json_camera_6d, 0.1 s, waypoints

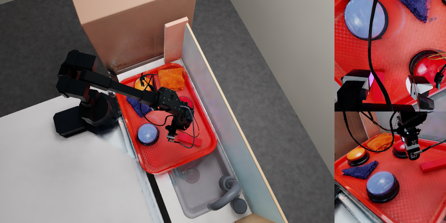R 28 40 757, -2 30 95, 23 -93 29, 50. Camera 831, 0 -27 -96
{"arm": {"position": [0.028, 0.040, 0.757], "rotation": [-0.974, -0.221, 0.047, 0.225, -0.929, 0.293], "gripper": 0.050}}

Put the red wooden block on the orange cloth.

{"arm": {"position": [0.036, 0.045, 0.761], "rotation": [-0.964, -0.261, 0.058, 0.267, -0.922, 0.281], "gripper": 0.050}}
